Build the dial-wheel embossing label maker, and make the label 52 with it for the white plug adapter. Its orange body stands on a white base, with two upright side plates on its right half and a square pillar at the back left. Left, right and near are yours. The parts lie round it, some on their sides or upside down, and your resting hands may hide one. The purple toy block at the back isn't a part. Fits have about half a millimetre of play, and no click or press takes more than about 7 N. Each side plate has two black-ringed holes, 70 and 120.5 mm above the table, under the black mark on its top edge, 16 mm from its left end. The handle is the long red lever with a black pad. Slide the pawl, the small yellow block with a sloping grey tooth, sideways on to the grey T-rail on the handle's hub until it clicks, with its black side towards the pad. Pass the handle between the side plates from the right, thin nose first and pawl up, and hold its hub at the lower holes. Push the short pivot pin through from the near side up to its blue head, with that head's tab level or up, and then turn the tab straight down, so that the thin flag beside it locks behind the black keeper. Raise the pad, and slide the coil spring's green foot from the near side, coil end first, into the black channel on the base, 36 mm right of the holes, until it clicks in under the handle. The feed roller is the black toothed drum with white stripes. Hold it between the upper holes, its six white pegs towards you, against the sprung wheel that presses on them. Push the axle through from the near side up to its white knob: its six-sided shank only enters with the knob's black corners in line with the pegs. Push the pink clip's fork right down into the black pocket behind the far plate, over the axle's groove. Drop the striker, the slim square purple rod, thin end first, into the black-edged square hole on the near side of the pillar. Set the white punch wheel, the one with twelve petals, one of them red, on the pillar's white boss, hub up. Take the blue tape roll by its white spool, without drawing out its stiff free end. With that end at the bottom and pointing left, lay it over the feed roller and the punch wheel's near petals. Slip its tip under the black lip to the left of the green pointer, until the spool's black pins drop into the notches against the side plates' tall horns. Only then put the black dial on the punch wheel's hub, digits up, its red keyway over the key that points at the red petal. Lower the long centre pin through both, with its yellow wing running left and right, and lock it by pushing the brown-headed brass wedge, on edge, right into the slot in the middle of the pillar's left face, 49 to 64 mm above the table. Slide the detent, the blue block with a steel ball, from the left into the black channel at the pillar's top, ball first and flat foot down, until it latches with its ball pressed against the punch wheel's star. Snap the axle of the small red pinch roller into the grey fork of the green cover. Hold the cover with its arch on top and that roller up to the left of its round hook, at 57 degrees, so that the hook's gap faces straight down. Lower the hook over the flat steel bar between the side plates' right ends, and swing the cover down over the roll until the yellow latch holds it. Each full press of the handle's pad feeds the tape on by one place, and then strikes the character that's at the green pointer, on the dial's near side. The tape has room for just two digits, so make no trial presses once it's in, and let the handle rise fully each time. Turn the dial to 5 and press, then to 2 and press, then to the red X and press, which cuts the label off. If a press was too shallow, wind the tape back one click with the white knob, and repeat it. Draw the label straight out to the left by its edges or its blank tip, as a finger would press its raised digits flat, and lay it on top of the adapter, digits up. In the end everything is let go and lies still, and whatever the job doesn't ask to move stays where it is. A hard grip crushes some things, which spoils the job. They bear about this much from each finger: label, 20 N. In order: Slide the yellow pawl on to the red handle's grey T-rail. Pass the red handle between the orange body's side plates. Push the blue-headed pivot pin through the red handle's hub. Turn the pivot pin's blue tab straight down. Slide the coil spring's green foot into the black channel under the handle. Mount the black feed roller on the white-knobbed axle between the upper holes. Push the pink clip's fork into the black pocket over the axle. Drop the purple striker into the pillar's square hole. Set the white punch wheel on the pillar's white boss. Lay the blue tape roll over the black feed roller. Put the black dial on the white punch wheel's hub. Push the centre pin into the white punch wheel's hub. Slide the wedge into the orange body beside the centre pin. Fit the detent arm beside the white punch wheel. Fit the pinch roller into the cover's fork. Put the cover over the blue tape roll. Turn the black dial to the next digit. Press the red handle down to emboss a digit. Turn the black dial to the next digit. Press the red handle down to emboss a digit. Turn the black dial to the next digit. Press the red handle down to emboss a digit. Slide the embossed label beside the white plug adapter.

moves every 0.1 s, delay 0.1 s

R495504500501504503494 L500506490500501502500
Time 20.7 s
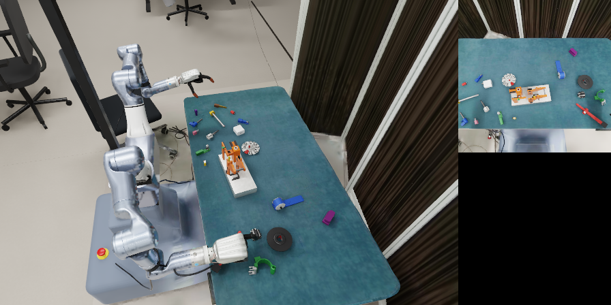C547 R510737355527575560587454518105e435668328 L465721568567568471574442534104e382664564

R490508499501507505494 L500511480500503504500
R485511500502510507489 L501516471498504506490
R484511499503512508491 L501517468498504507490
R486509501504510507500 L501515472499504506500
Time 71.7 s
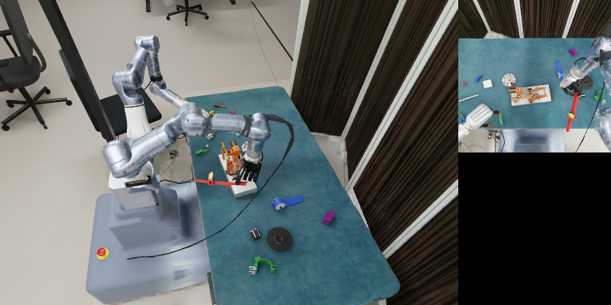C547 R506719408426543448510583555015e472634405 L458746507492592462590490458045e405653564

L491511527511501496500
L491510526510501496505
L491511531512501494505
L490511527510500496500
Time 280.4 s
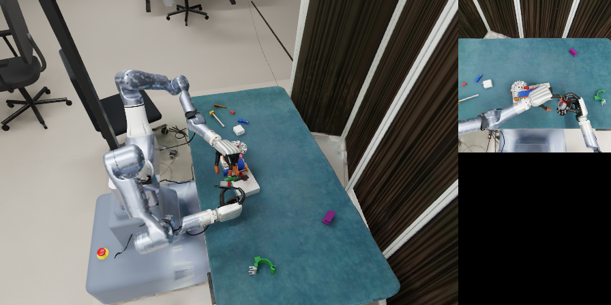C547 R501740418511450586599509493041e438699342 L492730430481559421569451447066e438692537

R494499503505501501490
R495499503505500501490
R494499503505501501490
R492499504505501501490
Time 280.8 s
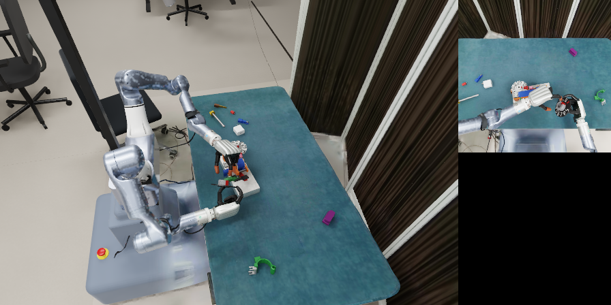C547 R499739419512445582599511492041e436701344 L492730430481559421569451447066e438692537

R493499503505501501490
R496499502503500500490
R498500501
hold
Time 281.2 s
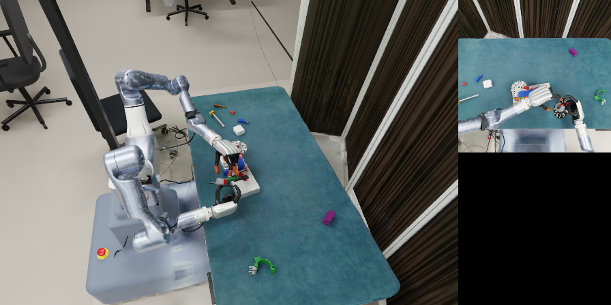C547 R498739420513441579599512492041e435703345 L492730430481559421569451447066e438692537

hold
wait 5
L498504495499497500500
L496508491498495501500
L495506492498496503500
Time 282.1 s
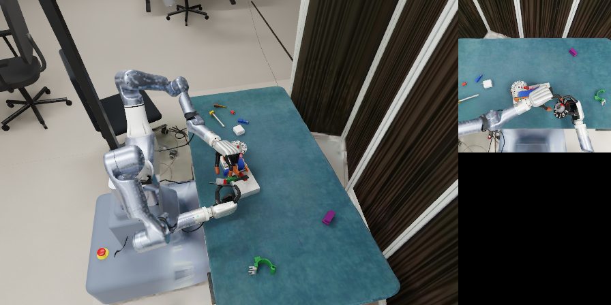C547 R497739420513440579599512493041e435703345 L492731429484559421570450449066e437694536

L498504494
L499504494
L498505494
L498504494
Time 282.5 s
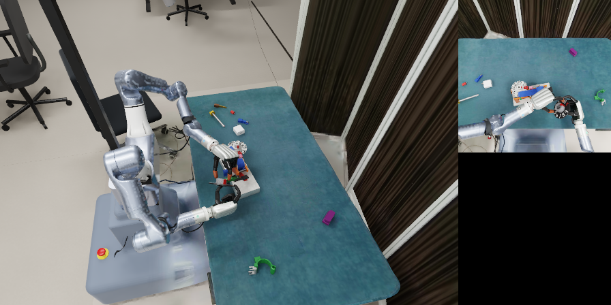C547 R497739420513440579599512493041e435703345 L491733426485558420572451451066e435699534

L499502496
L499502496499500500494
L499503495499500499494
L498503495
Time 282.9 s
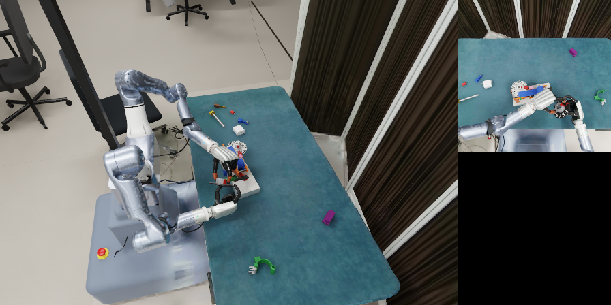C547 R497739420513440579599512493041e435703345 L491735424485557419572451452066e435700532

L499501497500501500489
L500500499500500500490
hold
hold
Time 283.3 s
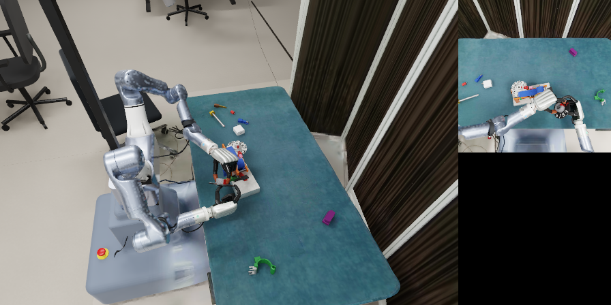C547 R497739420513440579599512493041e435703345 L491735423485557420572450451054e435701531

hold
hold
L499500500500500500460
L499500500500500500460
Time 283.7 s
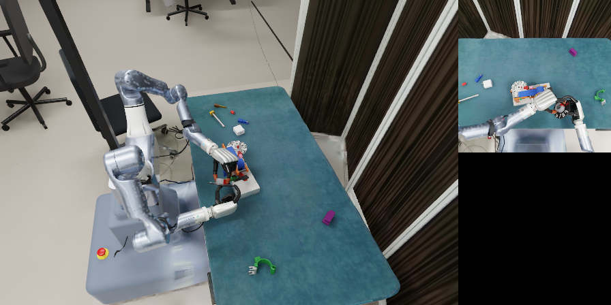C547 R497738420513440579599512492041e435703345 L491735423485557419572450451047e435701531

L500500500500500500460
L500500500500500500460
L500500500500500500460
hold
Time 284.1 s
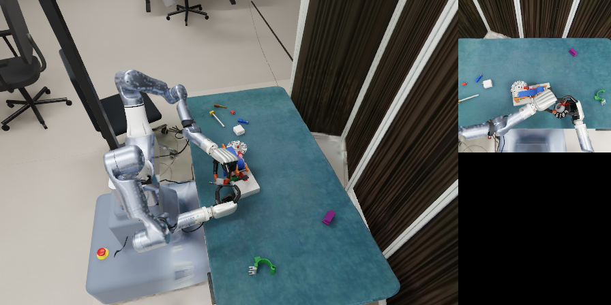C547 R497738420513440579599512493041e435703345 L491735423485557419572450451047e435701531

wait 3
R500500500500500500514
R500500500500500500511
R500500500500500500508
hold
hold
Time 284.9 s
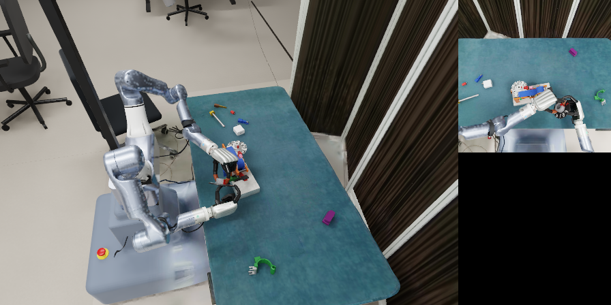C547 R497739420513440579599512492042e435703345 L491735423485557420572451451047e435701531

hold
R499502498
R498504495
R498503496
R499504495
R499505493 L502499501
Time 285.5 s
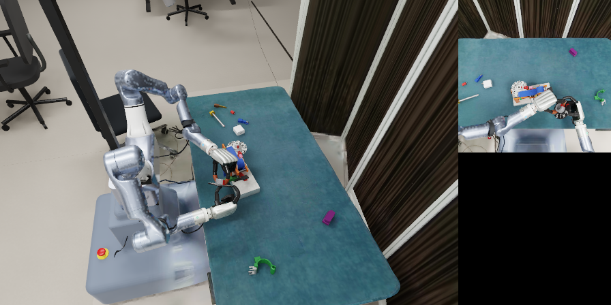C547 R497739420512440579599511493042e434703345 L490735423484557420572451451047e435701531

R499507492 L502499501
R498507492 L502499502
R499503496
R500501498
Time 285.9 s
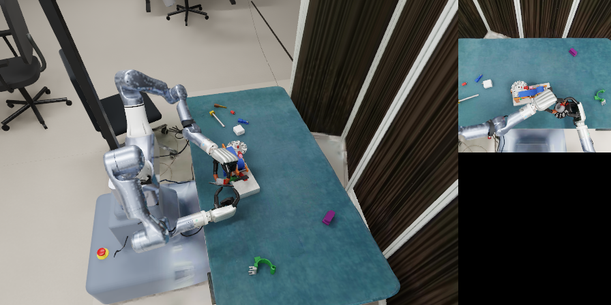C547 R496741417513440579599512493042e434704345 L491735423485557419572450452047e435700531

hold
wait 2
R500508492498500500500 L502493510504503499490
R500517485496499499500 L505487520508505498490
R504519492491497498496 L510483527511505496490
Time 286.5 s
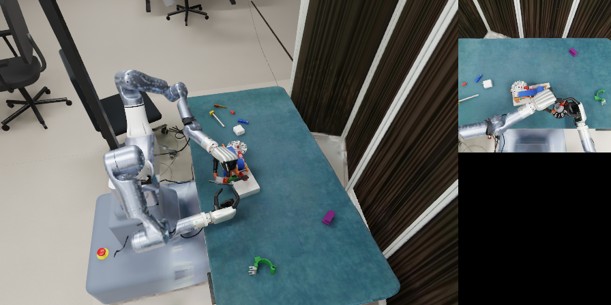C547 R496743415512441580599511493042e434704345 L491733426483560422570452448047e436696534

R508515502487495497500 L509482528512506497490
R509510506489495498500 L508484525510505497490
R510510504489496497495 L509487527511505496490
R511512505488495497500 L508489530513505496490
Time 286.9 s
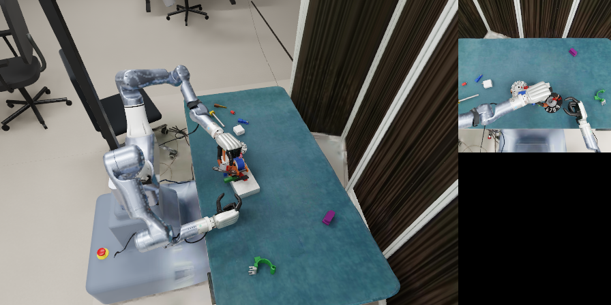C547 R499750416505456589600507498040e438702346 L494726439480573434564459435047e440677542

R510510504489496497500 L509490527512504495490
R510510504488496497500 L508493527512503495490
R511512506487495497500 L509496532515503495490
R510509504490495498500 L509497526512502496490
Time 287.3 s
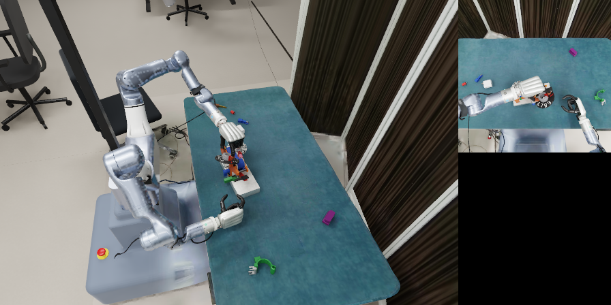C547 R502754417498470595600503503038e442701346 L497723449481583447558466426047e441663545

R510510504490495497491 L509500526512501495490
R512513505486495496491 L509503531515500495490
R510510505490496498500 L508503524512500496490
R510508505491496498496 L508503523511500496490
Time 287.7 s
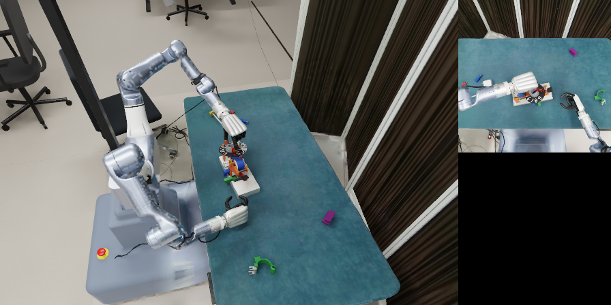C547 R505759419490486599599500510028e446699347 L501723461487592464556477420047e439651545

R511512506487495497495 L510504530514500495490
R510508504490496497500 L509503525511500496490
R510508505490496497500 L508503525511500496490
R511513506486495497500 L509504530514500495490
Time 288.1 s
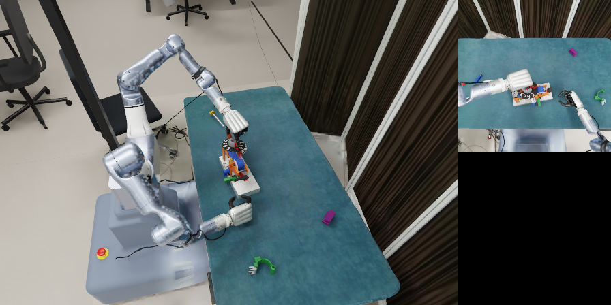C547 R509764422483504598598498517024e451697349 L504725472492598481554488417047e438644545

R510508505490496498500 L508503525512500496490
R510509505490495498491 L507508520510500496490
R512513507486494496491 L508513521510500496490
R509508505491496497500 L505510515506499498490
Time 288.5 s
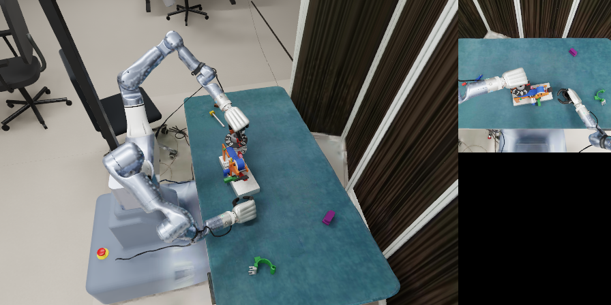C547 R512769424477520595597498524015e455695351 L507727481498600496554497416047e437642544

R509508505491496498500 L502512506
R511513505487495497500 L500516501
R509507506491496498500 L500513500
R508506505493497498495 L500505500
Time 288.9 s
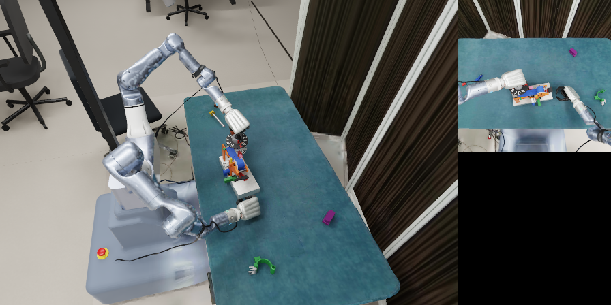C547 R516773426471536589595499531013e459693355 L507733484499600500554500416047e437645545

R507507504492497498495
R507505505493498498500
R506504505494498499500
R503502504497498500500
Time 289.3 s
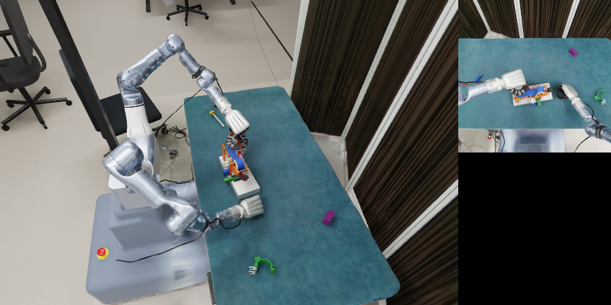C547 R518776427470547583594499535005e461693357 L508733483500600499554500416047e437646546

R503503504497498499496
R505505503495498499500
R504505504495498499500
R504502504496498499500
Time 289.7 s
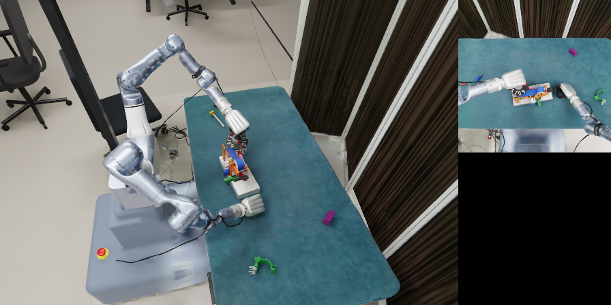C547 R519778428468552579593500538000e463692358 L508733483500600499554500416047e437646546

R502501503
R502499501
hold
hold
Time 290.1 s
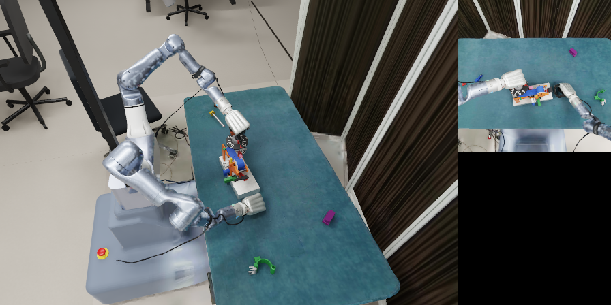C547 R520778428467554578592501538000e463692359 L508733483500600499554500416047e438646545

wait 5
L501503500500501501490
L501506500499503501490
L500505499499504500490
L499504498
L499503499
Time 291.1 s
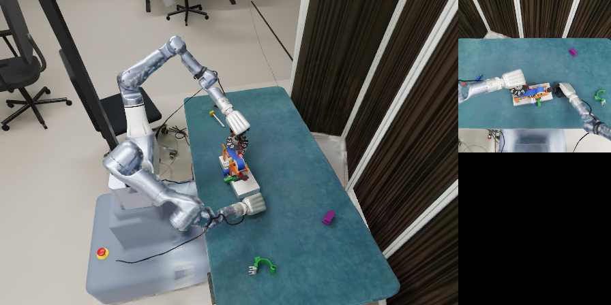C547 R520778428467554578592501538000e463692359 L508735484498600498552499415047e439647544

L499504499
L500504500
L500504500
L500503500
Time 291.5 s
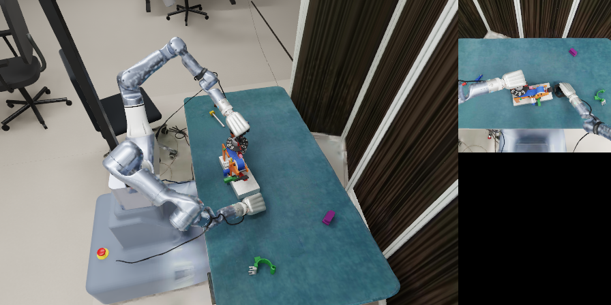C547 R520778428467554578592501538000e463692359 L508737483498600498551499414047e439648544

L499503500
L500504500
L500505500
L500506500
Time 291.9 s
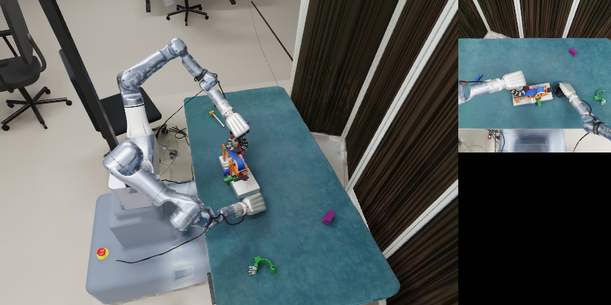C547 R520778428467554578592501538000e463692359 L508738483498600498551499414047e440649544

L500506501
L500505500
L500503500
hold
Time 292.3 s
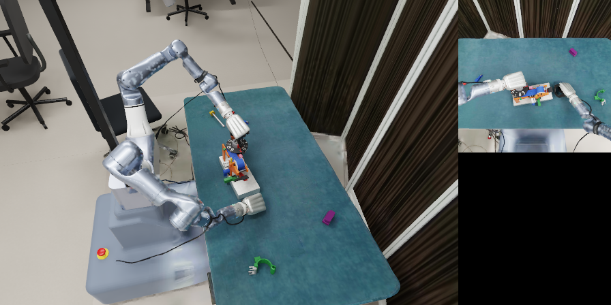C547 R520778428467554578592501538000e463692359 L508740483498600498552499414047e440651544

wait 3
L500501500
L500502500
L500502500
L500500500
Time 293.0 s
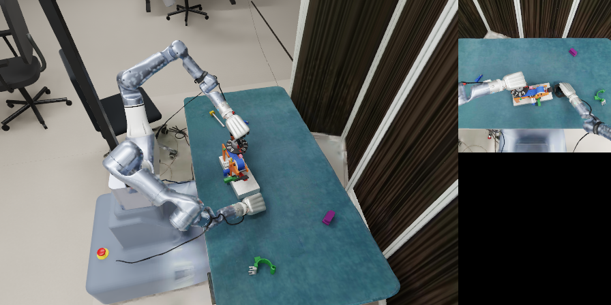C547 R520778428467554578592501538000e463692359 L508741483498600498551499414047e440652545

hold
L499500501
L499499501
hold
hold
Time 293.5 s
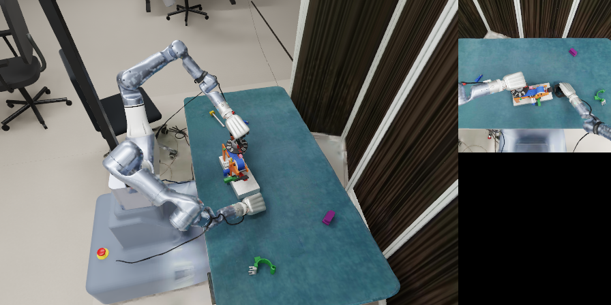C547 R520778428467554578592501538000e463692359 L508741484499600498551499414047e440651545

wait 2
L500500500500500500519
L500500500500500500519
L500500500500500500515
L500500500500500500506
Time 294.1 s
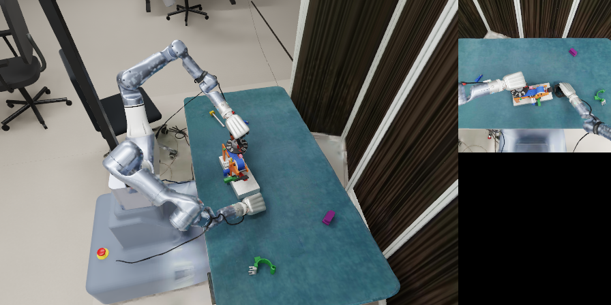C547 R520778428467554578592501538000e463692359 L508741484499600498551499414054e440651545

hold
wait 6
L500487501
L499473502499499500500
L496478515496494500500
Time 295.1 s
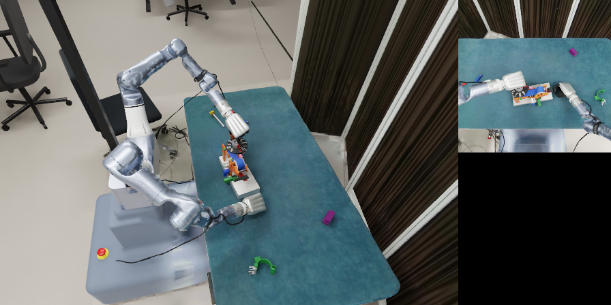C547 R520778428467554578592501538000e463692359 L507737484498600498552499414055e439649545

L491490528493488501500
L493499524495491502500
L494502523495491502500
L491503528493488501500
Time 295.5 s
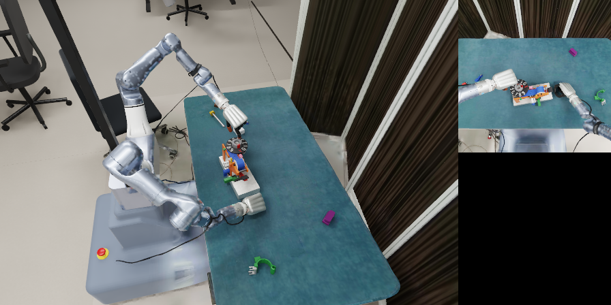C547 R520778428467554578592501538000e463692359 L505733493498599489562493422055e430647552

L492505526494489502500
L492503524494490502500
L491502527492488501500
L492504525494490501500
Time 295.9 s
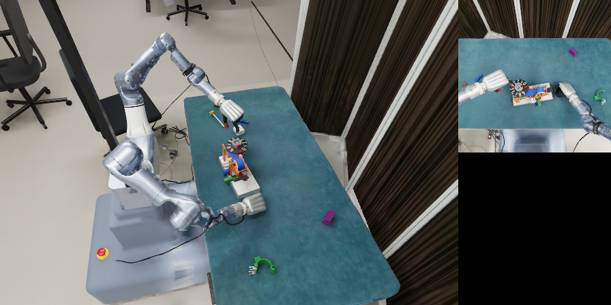C547 R520778428467554578592501538000e463692359 L501735505498598479575488435055e422650557

L491504525494490501496
L490503528492488501500
L492505525495489502500
L492505524495490501500
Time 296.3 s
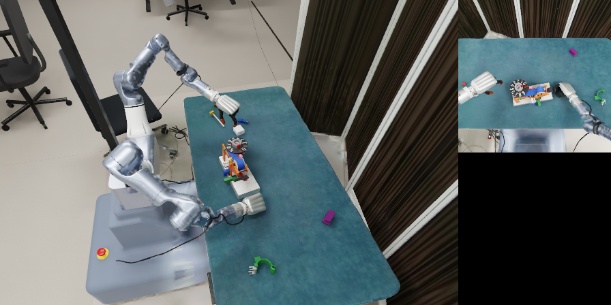C547 R520778428467554578592501538000e463692359 L497736515500596471584485448055e415652561

L490506528492488501500
L491508525494490502500
L491508523494490501500
L491508527492488501500
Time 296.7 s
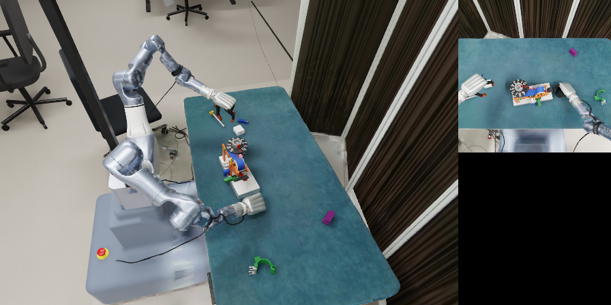C547 R520778428467554578592501538000e463692359 L494738524504593463591481462055e409655563

L491510525494490502500
L491510523495490501500
L489511526493488501500
L490511524494490502500
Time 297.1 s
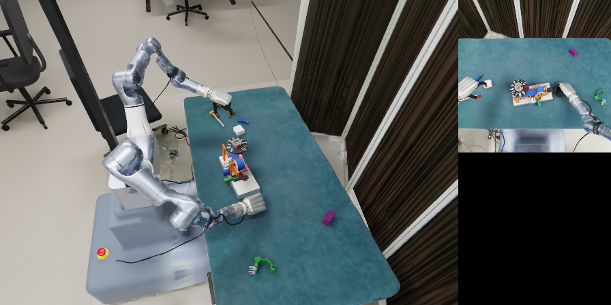C547 R520778428467554578592501538000e463692359 L491742534508589456595480477055e404658564

L491512523494491501500
L490514526493489501500
L489514524495490502500
L490513522494490501500
